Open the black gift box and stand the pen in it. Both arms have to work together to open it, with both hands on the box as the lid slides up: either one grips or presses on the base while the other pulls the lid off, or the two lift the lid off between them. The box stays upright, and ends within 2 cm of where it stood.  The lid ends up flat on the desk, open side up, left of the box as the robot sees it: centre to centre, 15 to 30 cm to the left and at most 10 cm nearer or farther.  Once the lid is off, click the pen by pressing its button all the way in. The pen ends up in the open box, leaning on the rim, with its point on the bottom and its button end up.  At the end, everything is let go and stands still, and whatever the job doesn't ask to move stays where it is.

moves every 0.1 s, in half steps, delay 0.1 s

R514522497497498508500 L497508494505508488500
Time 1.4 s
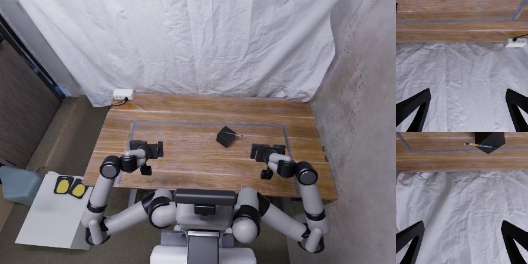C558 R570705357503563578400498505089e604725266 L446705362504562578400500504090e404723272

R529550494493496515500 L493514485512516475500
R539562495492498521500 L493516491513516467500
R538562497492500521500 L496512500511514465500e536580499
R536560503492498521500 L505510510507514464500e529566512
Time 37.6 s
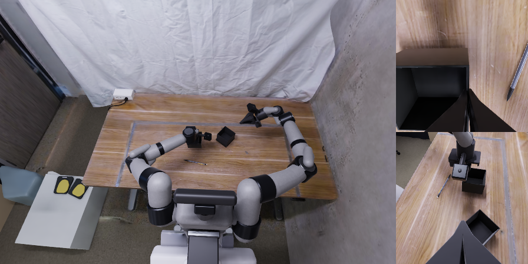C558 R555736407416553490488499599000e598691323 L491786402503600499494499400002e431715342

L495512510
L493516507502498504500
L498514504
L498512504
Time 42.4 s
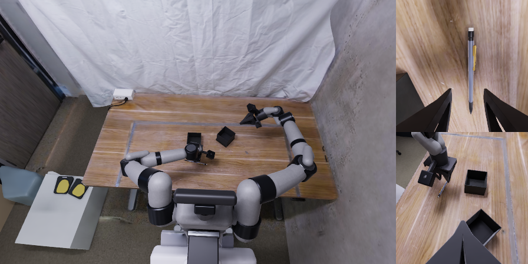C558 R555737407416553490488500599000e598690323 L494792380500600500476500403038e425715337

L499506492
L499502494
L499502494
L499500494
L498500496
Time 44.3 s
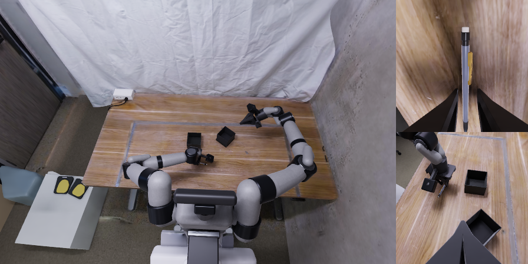C558 R555737407416553490488500599000e598690323 L493801379499600500478499402022e426720336

L506502504500502498495
L504502502500500498492
L504502500500500500493
L504502500500500500494
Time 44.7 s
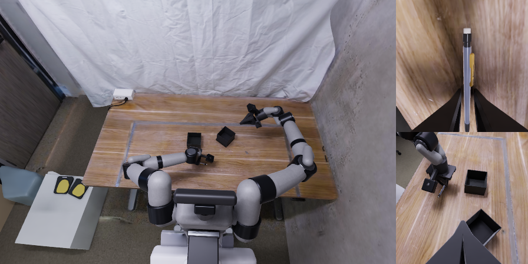C558 R555737407416553490488500599000e598690323 L493801379500600501478501403011e426721336

L502502500500500500495
L502502498498500500495
L500502498498500500495
L500502498500500500495
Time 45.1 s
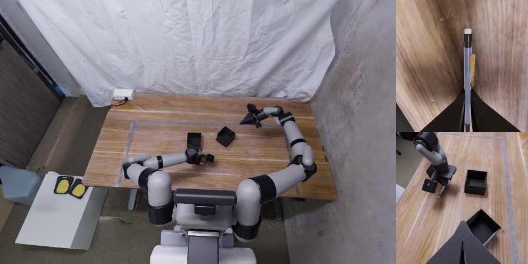C558 R555737407416553490488500599000e598690323 L494801380500600501478501403006e426720336

L500502498500500500495
L500490498498500500506
L500478498
L500462498
L500448504
L493450507
L494458505
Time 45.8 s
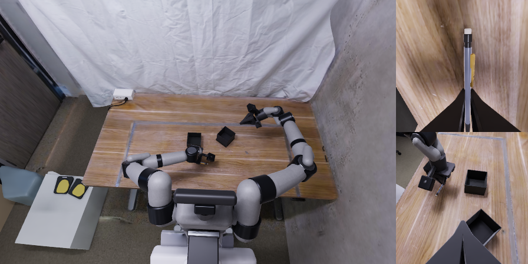C558 R555737407416553490488500599000e598690323 L495795379501600499477500403006e426718336

L494474503
L496486504
L496492504
L496492502
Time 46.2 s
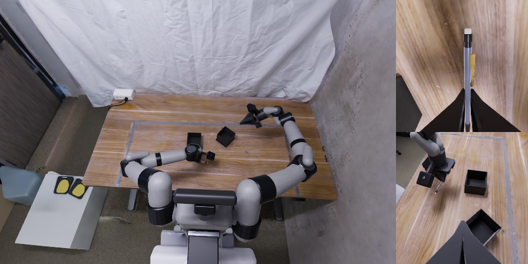C558 R555737407416553490488500599000e598690323 L494792379501600499477500403006e425716337

L496492502
L496492502
L498494502
L498496502
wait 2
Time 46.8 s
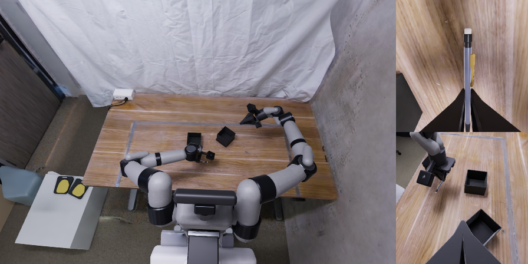C558 R555737407416553490488500599000e598690323 L494791379500600500477500403006e425715337

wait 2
R498502500500500500506 L507486507500498496500
R498504500500500500506 L517472511501496492500
R494506499500500500506 L527454518501494486500
R492508499500500500505 L533446519500494482500
R490508497500500500505 L532446521500492482500
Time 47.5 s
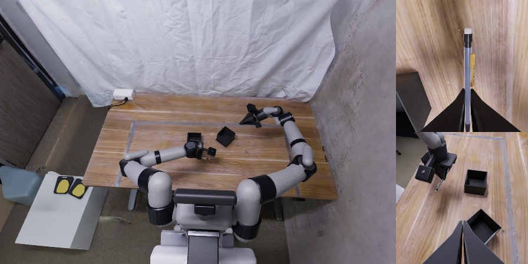C558 R555737407416553490488500599001e598690323 L499782383510600501481503402006e424715337

R488508497500500500505 L537454519498492480500
R488510495500500500505 L544456520496492476500
R492508497500500500505 L541464515498492478500
R488510497500500500505 L551474516496492474500
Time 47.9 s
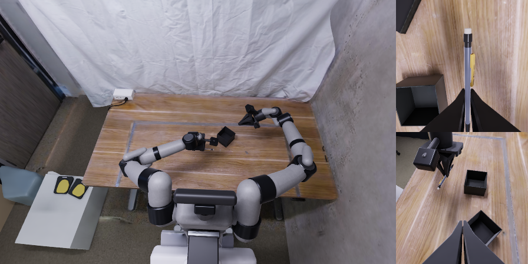C558 R553738407416553490488500599001e598691323 L505771389523597502488505401006e425717338

R488512495 L560480523497488468500
R487516493 L567480534499486462500
R486516495 L566486532497486462500
R486514495 L562488529497486464500
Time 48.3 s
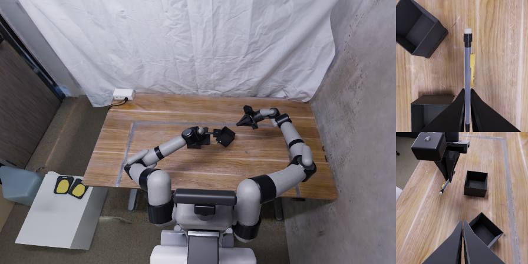C558 R551740407416553491489499599002e598691323 L516765395546589503498505400006e429726338

R488512495 L558488527497488468500
R490512495 L544492520498492476500
R492510495 L537496517500492480500
R492510495 L531496515500492482500
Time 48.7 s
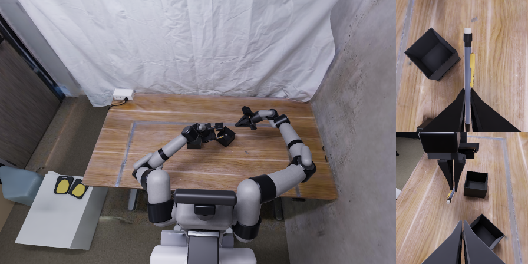C558 R549741406416553491489499599002e598691323 L525762400561579506506503400006e435734337

R494510496 L529496514499494484500
R496510496 L523498512499496488500
R496510496 L519498512499496490500
R496508498 L515500509499496492500
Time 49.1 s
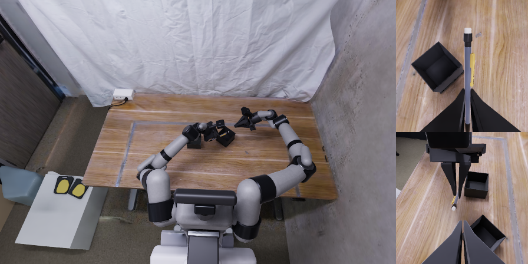C558 R548742406416553491489500599002e598691323 L529760402567574507509502400006e438738336

R496508498 L513502507501496492500
R496508496 L513502507501496492500
R494508496 L515500507499496492500
R496508496 L515498509501496492500
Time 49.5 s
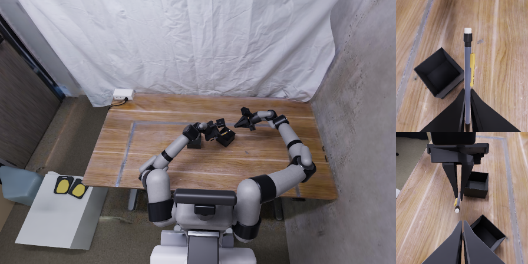C558 R548742406416553491489499599002e598692323 L531759403570571508511501401006e440740336

R498506498 L509502507
R498506498 L506506502
R498506498 L504506502
R498504498 L504504502
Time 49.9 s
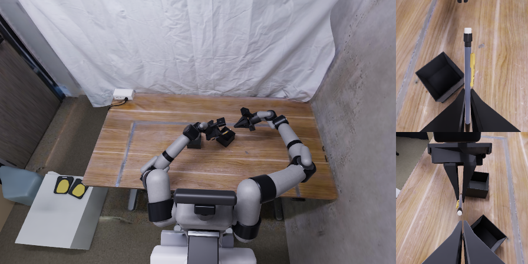C558 R548743406416553491489500599002e598692323 L532759404571570509511501401006e441741336

L504506502
L504506502
L502504500
hold
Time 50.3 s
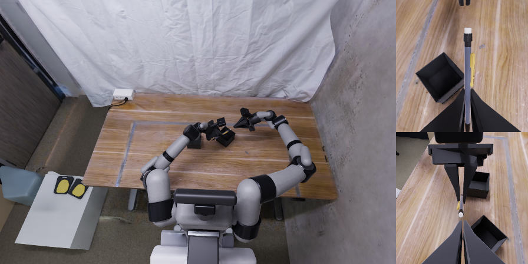C558 R548743406416553491489500599002e598692323 L532760404571569509512501401006e441741336

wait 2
R496504498
R490506497
R484510495
R484510495
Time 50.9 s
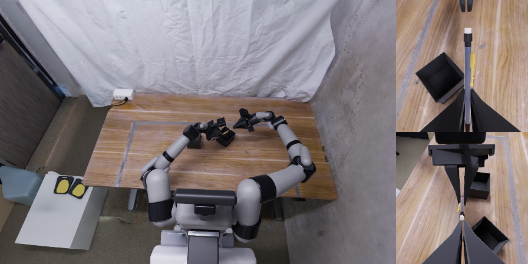C558 R546744405416553491488499599002e598692323 L532760404572569510512501401006e441741335

R490506497
R492506499
R492508501
R492508499
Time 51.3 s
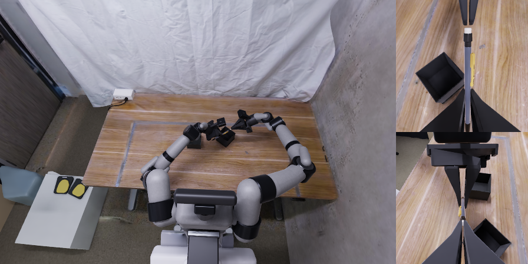C558 R544746405416553491489499599002e598692323 L532760404572569510512501401006e441742335

R490508497
R488508499
R488508499
R488508497
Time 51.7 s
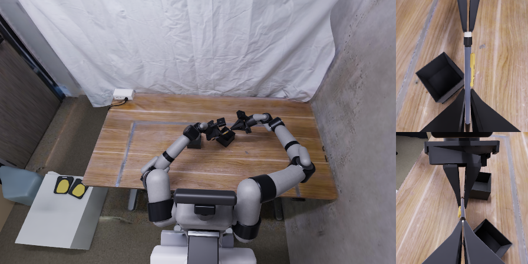C558 R543747405416554491489499599002e597693323 L532760404571569510512501401006e441742335

R486508497
R488506497
R488506495
R488506495
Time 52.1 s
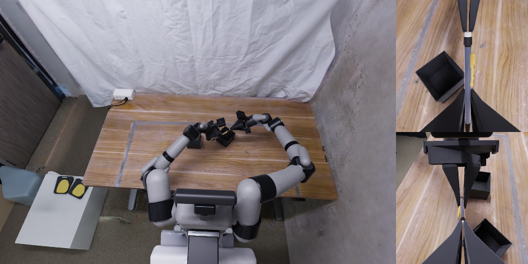C558 R543747405416554492490499599002e597693323 L532760404571570510513501401006e441742335

R488506495
R488506495
R488506495
R490504495
R490502497
R492500497
R492500497
R492500497 L502496500
R492500497 L502496500
R492500497 L504496498
R492500497 L504496498
R492500497 L502496500
R492500497 L502496500
R492500497 L504496500
R492500497 L504496500
R504490498 L502496500
R514478499 L504496500
R540464497500498500540 L508498505500496500500
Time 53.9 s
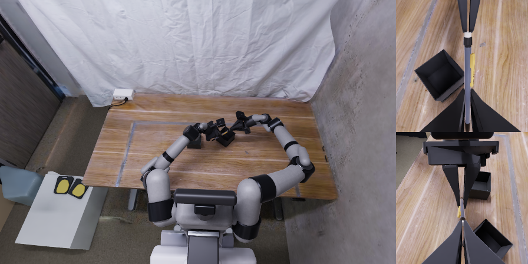C558 R543748405416554491489499599002e598693323 L532761404571570509513500401006e442742335

R564452497500498500540 L509498511500492500500
R568454502502502498540 L505502512500490500500
R578456503504506498540 L506510519500484502500
R583460493502504500540 L510518529500476502500
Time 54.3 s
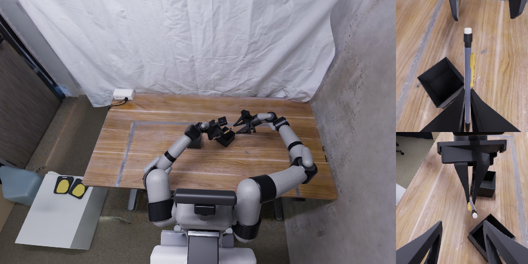C558 R551743402416553488486501599063e599691321 L535758406572568514518502402006e445743336

R591462492502504500527 L516518529498472502500
R564472497502504498511 L507520515496482502500
R561476493 L509518517498482502500
R569474488 L510522529498474502500
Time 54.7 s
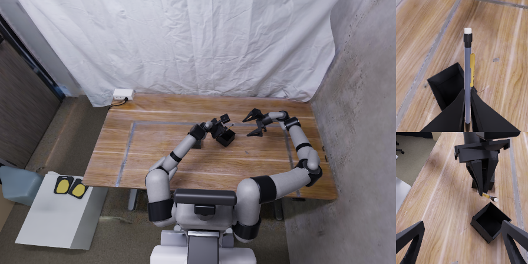C558 R562739400416553487486501599089e601689318 L538758411570567525531502405006e453745336

R581470489e516498477 L516522529498472502500
R575474492502506498500e516498479 L521522534498466500500
R559482491 L527524540498460500500
R537488493 L531524541496458500500
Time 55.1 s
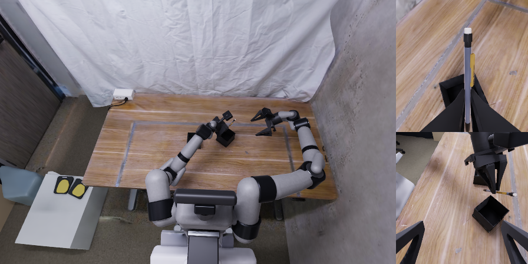C558 R573735397416553488487501599089e603689316 L543760419563566541552502415006e465748336

R524488500 L531522543496458500500
R516486501 L523528536496464498500
R516486501 L518538526496470498500
R516486501 L503560512498482502500
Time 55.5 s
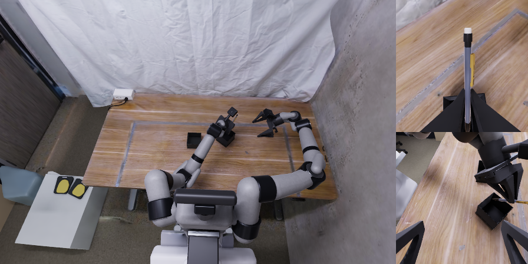C558 R574735397416553488487502599089e603689316 L549763427553565555572501430006e480749333

R518486504 L492576499496490502500
R512488503 L485580493496494504500
R508494501 L481578490496496504500
R504496500 L481560492
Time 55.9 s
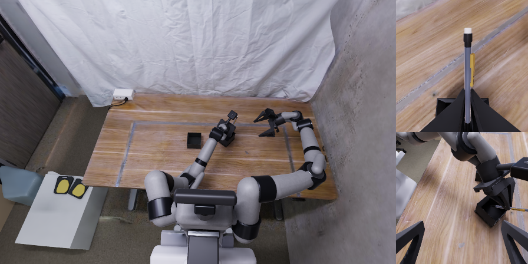C558 R575734397416554489488501599089e603689316 L550773427552564556574499432006e483752329

L479554492498498506500
L481550492498498506500
L481548490496498506500
L483540493496498506500
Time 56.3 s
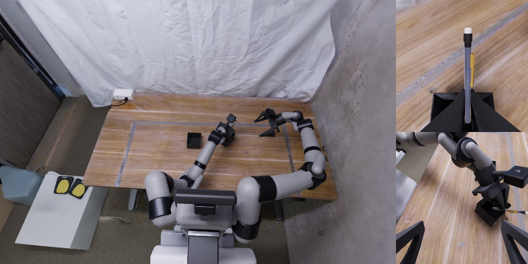C558 R576734397416554489488501599089e603689315 L549778426552564556574500432006e482754327

L483536493498498504500
L485534493
L483538491496496506500
L483534493498498506500
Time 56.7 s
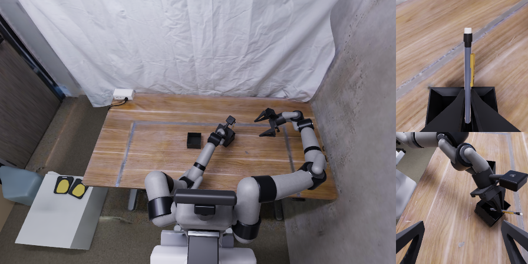C558 R576734397416554489488501599089e603689315 L548781425552565556574499433006e482755326

L484526495
L485528493
L487530493
L489528493
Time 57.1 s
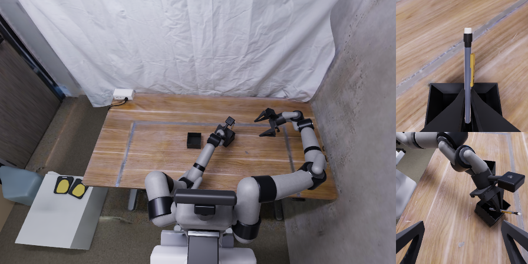C558 R576734397416554489488501599089e603689315 L548782425551564557574500433006e481755326

L488522495
L488522495
L488522495
L488522495
L488522495
L488518495
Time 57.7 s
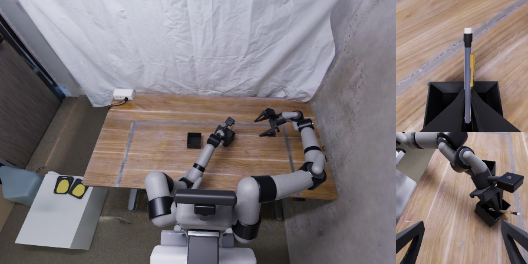C558 R576734397416554489488501599089e603689315 L547784425551565556574500433006e481756325

L492510497
L496504500
hold
hold
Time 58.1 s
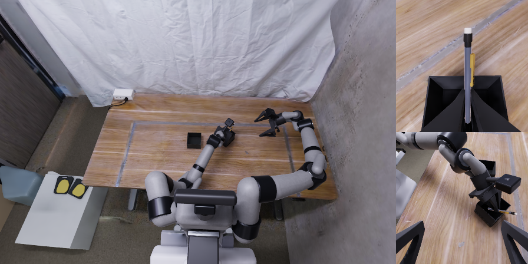C558 R576734397416554489488501599089e603689315 L546785424550566556574501433006e481756325

hold
L500500500498498500516
L500500500498498500516
L500502500500500500511
hold
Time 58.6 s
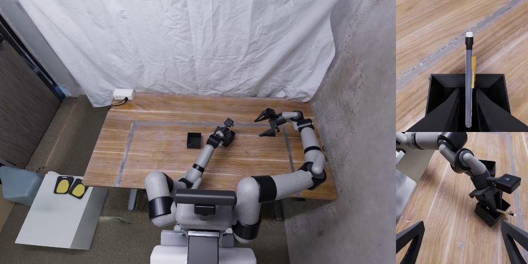C558 R576734397416554489488501599089e603689315 L546786424549566556575501434021e481756325

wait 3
L498494496
L497488494
L495470490
L491460485
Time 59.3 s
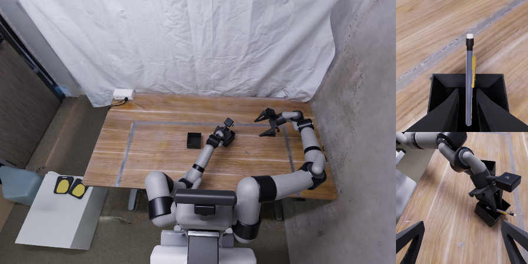C558 R576734397416554489488501599089e603689315 L545783424549566557575501434021e480756325

L486440481500502500533
L482428476500502500533
L480408474500502498540
L480396472500502498540
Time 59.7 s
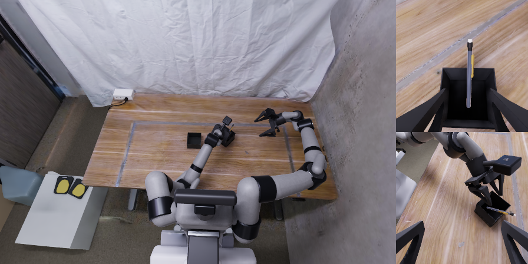C558 R576734397416554489488501599089e603689315 L540771419548567556576500435061e477756325

L488416481502504498529
L495442488502504498512
L497478490
L503490492
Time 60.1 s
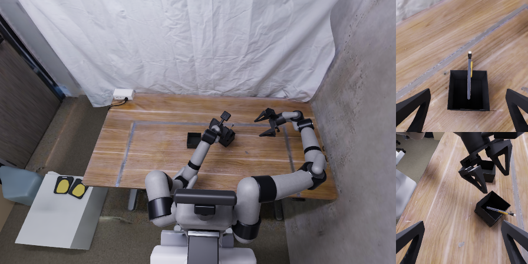C558 R576734397416554489488501599089e603689315 L537759417549566557576500435090e475755327

L506494495
L506494495
L504494496
L504494496
L504494498
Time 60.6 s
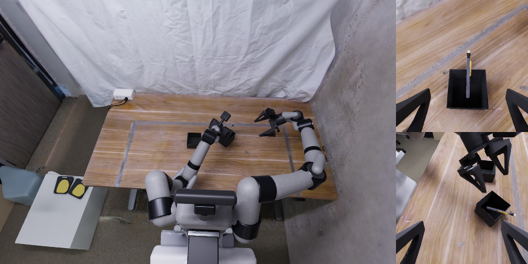C558 R576734397416554489488501599089e603689315 L538759416549566556575500434090e475755327

L502498498
hold
hold
hold
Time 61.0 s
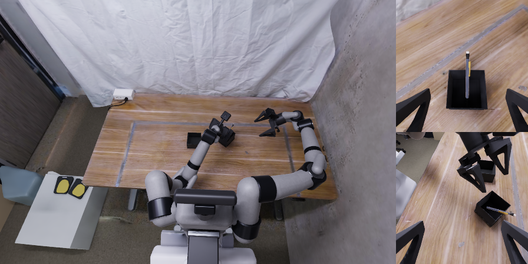C558 R576734397416554489488501599089e603689315 L538759416550566556575500434090e475755328

hold
hold
hold
hold
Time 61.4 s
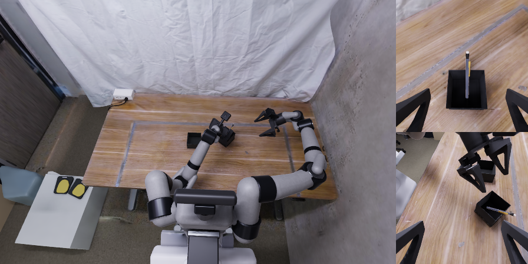C558 R576734397416554489488501599089e603689315 L538759416550566556575500434090e475755328

hold
hold
hold
hold
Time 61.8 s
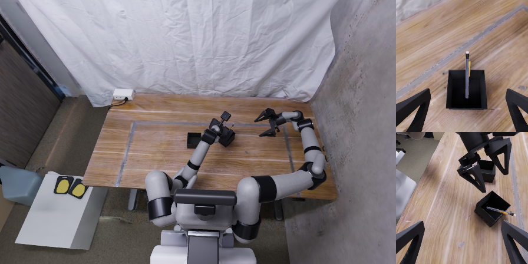C558 R576734397416554489488501599089e603689315 L538759416550566556575500434090e475755328

hold
hold
hold
hold
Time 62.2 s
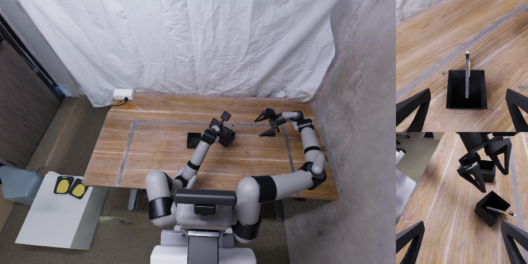C558 R576734397416554489488501599089e603689315 L538759416550566556575500434090e475755328

done
